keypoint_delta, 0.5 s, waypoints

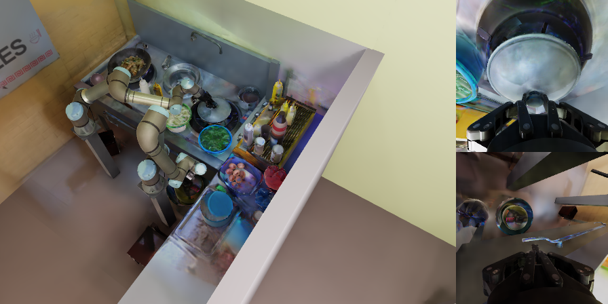R -258 2037 1140, -28 82 50, -75 -51 41, 1. L -105 1838 1555, 56 82 10, -17 0 99, 41. Camera 1998, 0 85 53, 100 0 0

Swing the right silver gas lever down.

R497508506497498502503503498 L500505500495500528505500472
